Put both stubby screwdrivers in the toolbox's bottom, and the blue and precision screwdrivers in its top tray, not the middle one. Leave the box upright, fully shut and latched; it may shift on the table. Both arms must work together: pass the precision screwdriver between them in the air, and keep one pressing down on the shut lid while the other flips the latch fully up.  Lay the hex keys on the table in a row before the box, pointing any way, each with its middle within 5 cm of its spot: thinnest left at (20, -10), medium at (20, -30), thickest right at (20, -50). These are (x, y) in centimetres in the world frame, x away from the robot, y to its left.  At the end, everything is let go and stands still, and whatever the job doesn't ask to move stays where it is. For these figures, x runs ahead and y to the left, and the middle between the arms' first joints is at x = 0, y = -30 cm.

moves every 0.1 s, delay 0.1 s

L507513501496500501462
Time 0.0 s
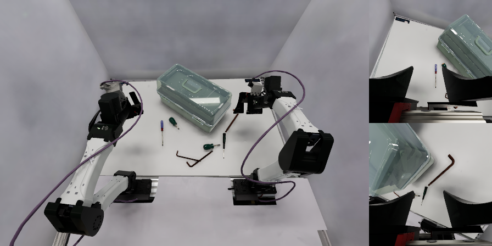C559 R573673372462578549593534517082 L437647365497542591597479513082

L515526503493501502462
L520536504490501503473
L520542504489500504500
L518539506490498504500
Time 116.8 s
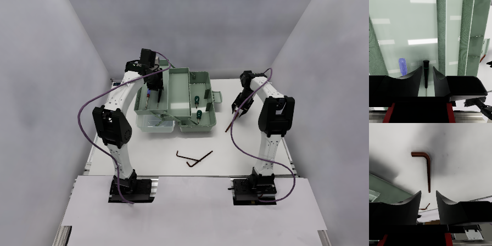C559 R576697382501600501581500441040 L466660403517580558598483495031

R499536499 L499475492499505502500
R499525501 L499462488500510503500
R500514502 L500467489499511504500
R500511500 L501475480496515506500
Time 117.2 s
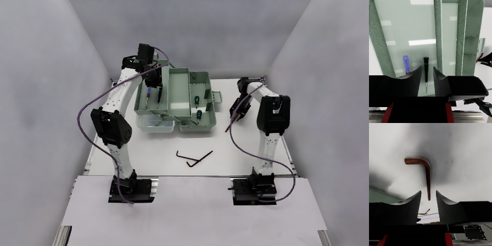C559 R575706382501600500581499441040 L465650402517578560598484493031

R500512496 L503483471493520508500
R500512494 L503493473492519508500
R500512493 L507496467491521508500
R500511494 L510501462491523509500
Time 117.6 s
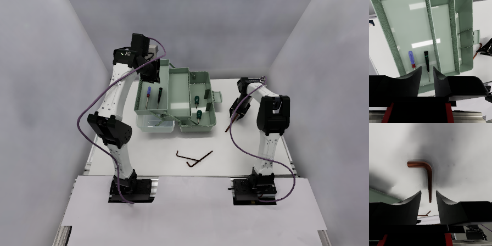C559 R575707383501600502581501441040 L464640397520578559598489482031

R500510493 L511503465491521508500
R500510493 L512500460493522507500
R500510492 L512494455496523506500
R500510493 L510492459497521505500
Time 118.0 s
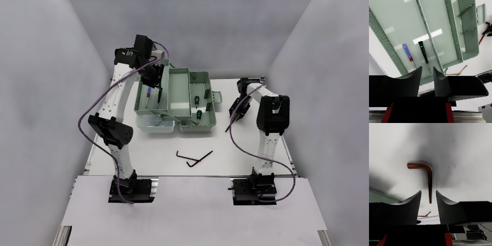C559 R575708383501600502581501441040 L466640388523584549594494467031

R500509492497500500500 L512496455497522506500
R500509493 L513502456496523506500
R500508492 L512510461494521506500
R500507493498500500460 L514512460494522506500
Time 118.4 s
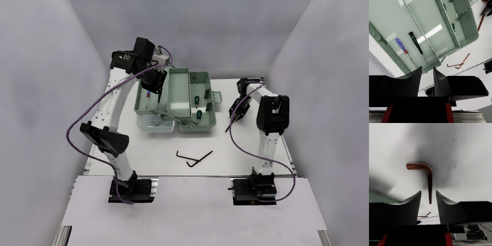C559 R575709383501600502581501441040 L469636376527585545587499450031

R500506494498500500460 L515512460495522506500
R500503496499500500474 L514512463495520506500
R500502498499500501491 L516513461496521506500
R500502498499500501491 L516515461496522506500
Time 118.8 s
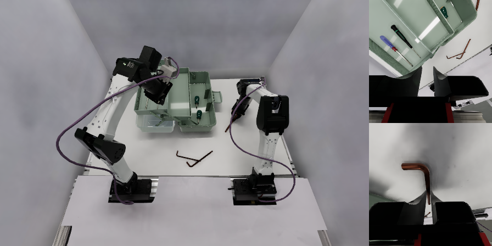C559 R575710382501600501581499441010 L473639364529588537576502435031

R500502498499500501491 L514517465496519506500
R500502498 L516520468497520506500
R500502498 L517523470497520506500
R500502498 L515524475497518506500
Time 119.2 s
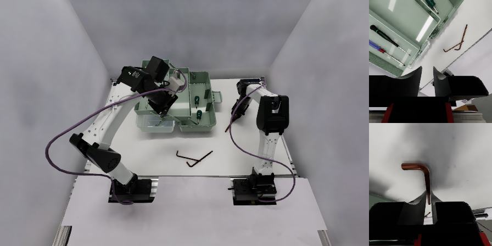C559 R575710382501600501581499441010 L477642352530591529563504423031

R500502498 L517527478498520505500
R500502498 L517530480499520505500
R500502498 L515529483499518505500
R500502498 L517531483499520505500
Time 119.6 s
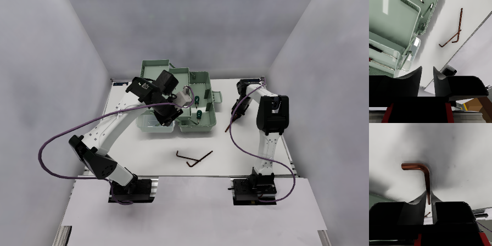C559 R575710382501600501581500441010 L481650342529594520548504412031

R500502498 L518533485500520505500
R500502498 L516532487500519504500
R500495498 L516535486499520504500
R500489498 L517536488500520504500
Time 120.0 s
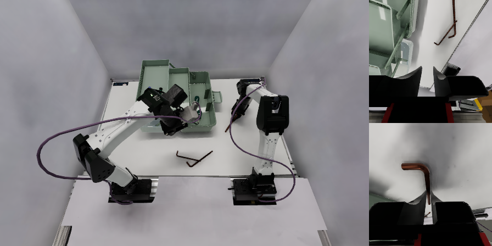C559 R575710382501600501581500441010 L485660335526596513531504405031

R500486498 L516533489499519504500
R499475499 L517536487499520504500
R499463499 L517538488499521504500
R499458500 L515540488498519505500
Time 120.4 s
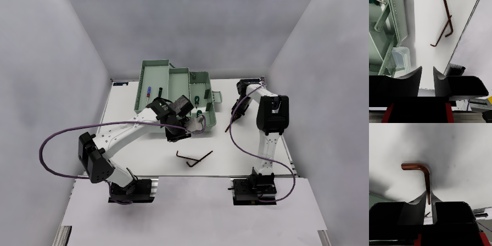C559 R575710381501600499581499441010 L489669330524597508513505401031

R500460504 L515543487497520506500
R500466507504500500491 L516543489497519506500
R500472506505500500491 L515544488497519507500
R499473507505500500491 L511534491497514506500
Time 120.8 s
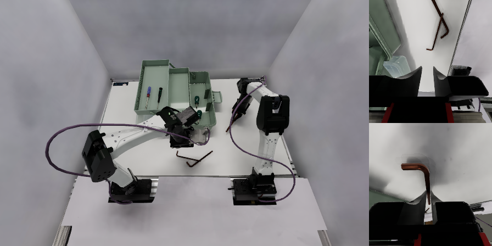C559 R575706379501600496581496441010 L492679326521598503496504400031

R500473509506500500491 L509529492497513505500
R500473509506500500491 L507525494498511504500
R500475509506500500491 L505527492497511505500
R500479507506500500491 L504527491496510506500
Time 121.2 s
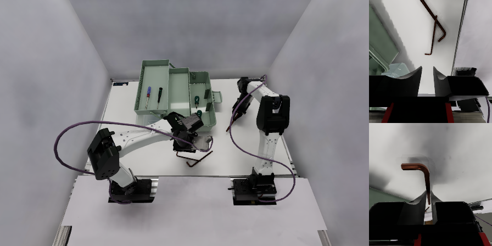C559 R575704380501600496581497441010 L495685324520598501485504401031

R500486504504500500491 L503525492496509505500
R500495502 L503522492497508505500
R500503500 L502521492497508505500
R500506500 L502521492496508505500
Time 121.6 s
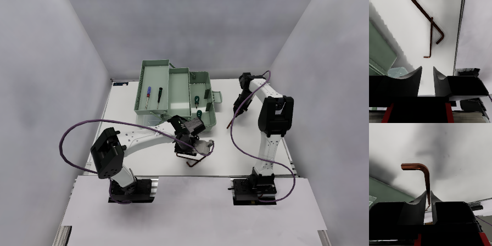C559 R575698382501600502581500441010 L497689322518598500479504402031

R500506500 L501522492496507506500
R500506500 L499521493496506506500
R500506500 L498518493496505505500
R500505500 L497515494497504505500
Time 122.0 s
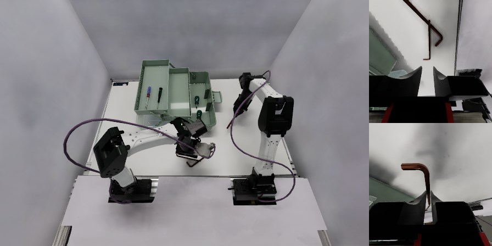C559 R575698382501600502581500441010 L498691322517598499475503403031

R500505500 L497513495497503504500
R500505499 L497512495497503504500
R500505499 L497513495496503504500
R500505499 L497511495496503504500
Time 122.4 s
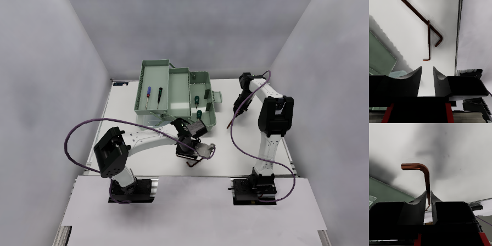C559 R575698382501600502581500441010 L498692321517599499474503403031

R500505498 L498508495497502503500
R500504498 L499503496
R500502499 L499500496
L499499498
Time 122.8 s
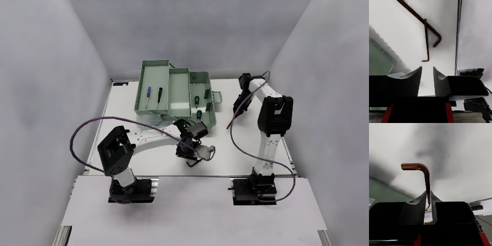C559 R575699381501600500581499441010 L497695321513599497472500404031

L499500498
hold
hold
hold
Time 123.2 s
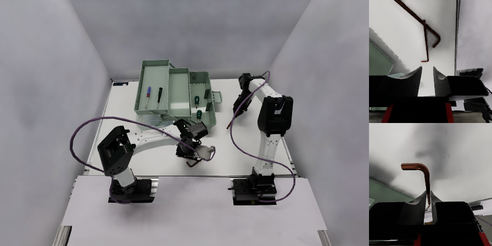C559 R575699381501600500581499441010 L497695320514599496472500404031

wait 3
R497492488500497500491 L499514502500498500500
R493483477499493500491 L499528503500497500500
R488484464499489500491 L500534504500496500500
R484480459502485500491 L505532506501496499500
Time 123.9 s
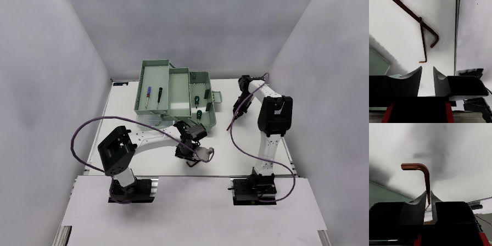C559 R575701378501600497581497442010 L495699319511599494472497404031

R483479460504484500491 L510524509502495497500
R484486463506483501491 L511516509503496496500
R486494465506483501491 L510512508503496496500
R487500465505483501491 L508510507502496497500
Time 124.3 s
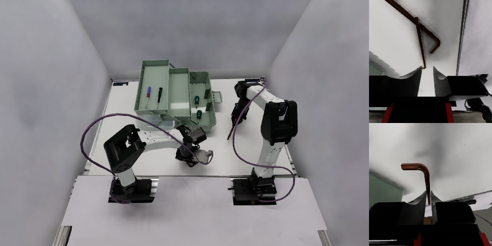C559 R570698363502600495588496453010 L495706319511599494472497404031

R486500465505483501491 L506508506502496497500
R484500467506483501491 L506508506502497498500
R484500469506483501491 L504508505501497498500
R483504469506483502491 L505507506501497498500
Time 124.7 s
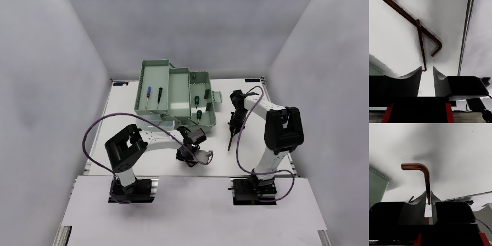C559 R566701350502600495594496466010 L496708319512599494473498404031

R483509470506483502491 L504507505501497498500
R485510475505485502491 L504506505501497499500
R488512483505487502491 L504505505501497499500
R491514493506489502491 L504505505501497499500
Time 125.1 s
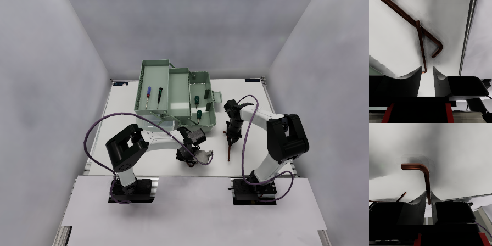C559 R562704339503600495598496479010 L496710320512599495473498404031

R494514499506492502491 L504504505501497498500
R495511503506494502491 L504503505501497498500
R496505505505495502491 L503503505501497498469
R497502504504496502491 L503502505501497499469
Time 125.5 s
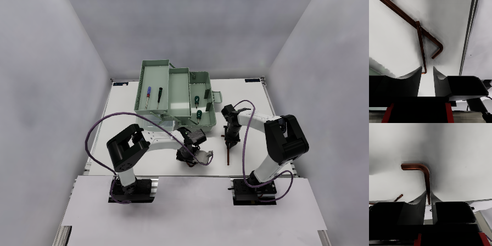C559 R560709336502600497599497486010 L496710320512599495473498404025

R498501502503496501491 L503502504501497499480
R499500500502497501491 L501502503501497499495
R499499499501497501491 L501502503501498499495
R499499499501497501491 L501502503501499500495
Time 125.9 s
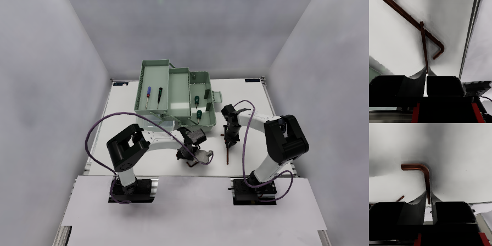C559 R560710337502600499599498486010 L497710320513599495474498403006

R499499498 L501502503
R499499498 L501502503
R499499499 L501502503
L501502503
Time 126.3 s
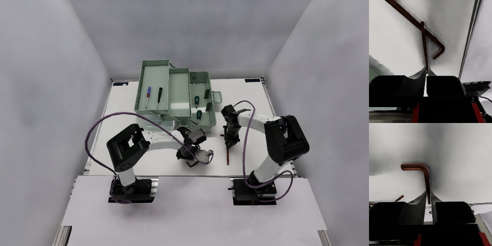C559 R559710337501600500599499488010 L497710320513599495476498403006

L501502502
L501502502
L501502502
L501502503
L501494503
L500486503
L500486503
L500481503
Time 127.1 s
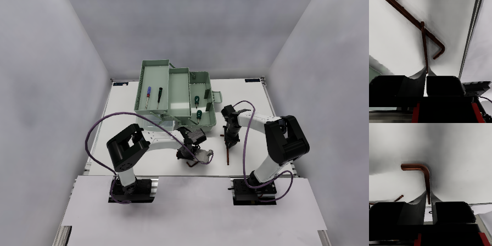C559 R559710336501600500599499489010 L497710320513599495476498403006

L500476502
L501473501
L500472500
L498471500
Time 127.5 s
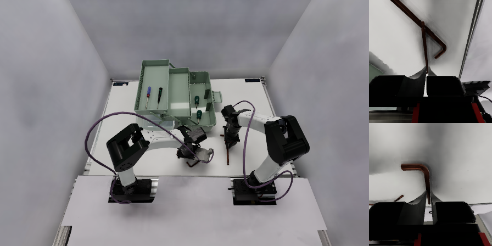C559 R559710336501600500599499489010 L497709321513599495477499403005

L498470500
L499469500
L500468501
L500471501
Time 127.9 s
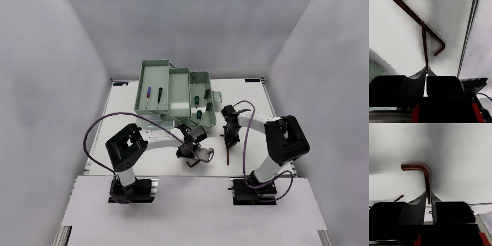C559 R559710336501600500599499489010 L497707321512599495477498403005

L499475500
L499477500
L499478500
L500478500
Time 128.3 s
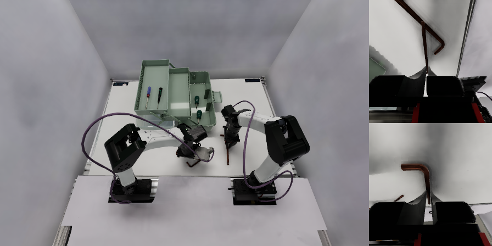C559 R559710336501600500599499489010 L497705321512599495477498403005

L500478501502501498495
L501481501502501498495
L500488500
L498497499
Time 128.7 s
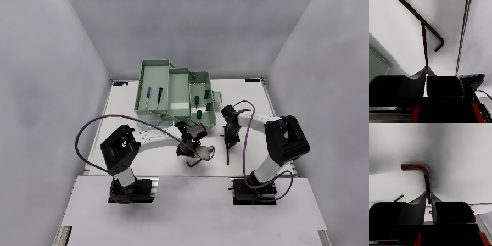C559 R559710336501600500599499489010 L498701321515599496477500403005

L497502498
L499503499
L500503500
L501503500
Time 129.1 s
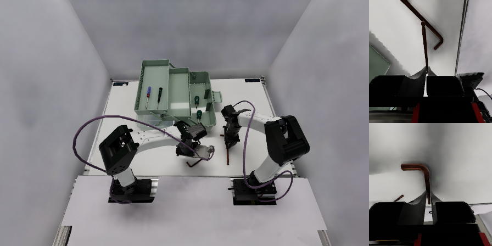C559 R559710336501600500599499489010 L497699321514599496477500403005

L501503500
L501503500
L500503499
L499503499
L499503499
L499503499
L500502499
L500502499
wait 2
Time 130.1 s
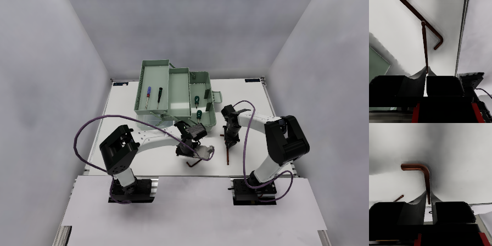C559 R559710337501600500599499489010 L497700321513599496476499403005

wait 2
L488491501501495500495
L476482503502490500495
L476482502502491500495
R500500500500500500517 L466484504502486499495
R500500500500500500517 L459492503502483499495
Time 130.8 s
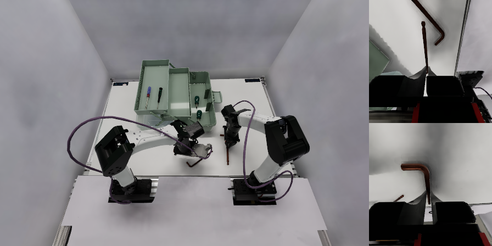C559 R559710337501600500599499489010 L494698322514599498479501402005

R500500500500500500516 L455499502501481500495
R501496499 L454501503501479500495
R501492498 L457501505502479498495
R501489498 L461503505502480498495
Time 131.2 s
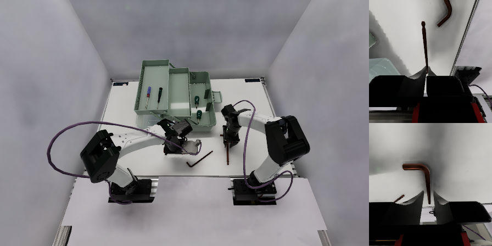C559 R559709337500600501599500489026 L480697323513599500496501400005

R499483495499504499500 L460505506502480498495
R498478491498508499500 L462505508502479497495
R498478488497510498500 L464506508502481497495
R493480483496514498508 L464509508501480497495
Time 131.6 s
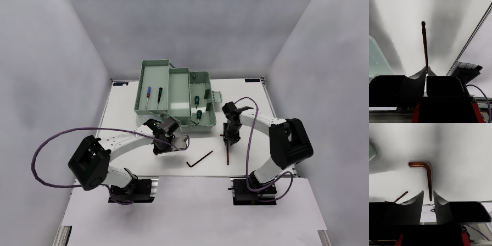C559 R558704338499600504599501486026 L466699324512599502515500401005

R489483478495517498508 L465513509501481497495
R489488477495517498506 L470514508501483497495
R484490474495520498500 L478519506500485497495
R479491473496523498500 L488521506501488497495
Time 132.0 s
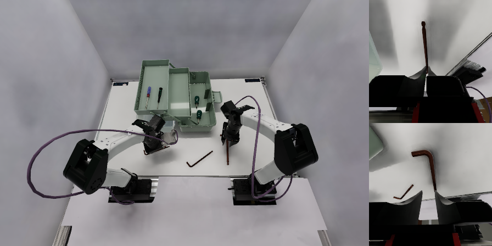C559 R554698335499600503597502474034 L454703326510599503536499407005

R471494472496526498500 L495521506501492497495
R468496473496528498500 L499521504501494497495
R465499477496530498500 L502514503501496497495
R463501481496531498500 L503507503502497497495
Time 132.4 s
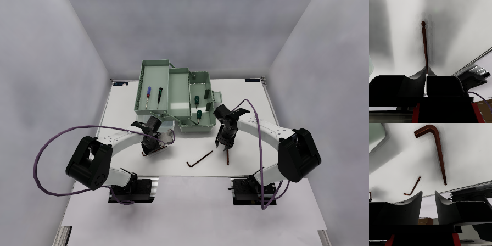C559 R546695329499600503591502459034 L451708327510599504541499409005

R462502484497531498500 L503503502501497497495
R465504487497529498500 L502502500500497497495
R471508488496526497500 L501503499500497497495
R478509490496522497500 L501503499500497498495
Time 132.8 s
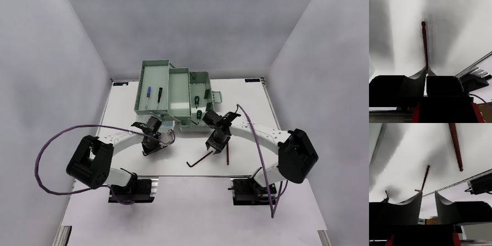C559 R533693324497600504579504439034 L451709328511599505541500409005

R483508491496518497500 L501502499500497498495
R486507492497515497500
R489507493497512497500
R491508493496510496500
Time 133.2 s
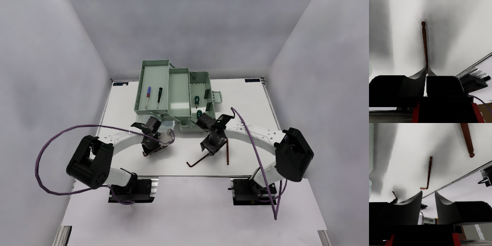C559 R526693322497600503568504427034 L452710328512599505543499410005

R493509494496509496500
R494509494496508496500
R495509492497507496500
R496508492497506496500
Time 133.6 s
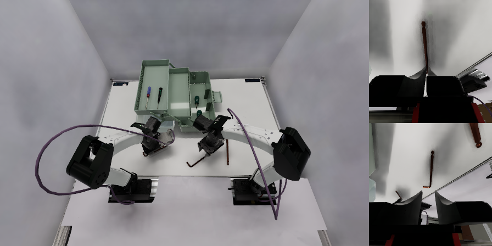C559 R522693321497600503563504422034 L452710327513599505544499410005

R498508494497504496500
R501508496497503496500
R503509496497503496500
R504510496496502496500
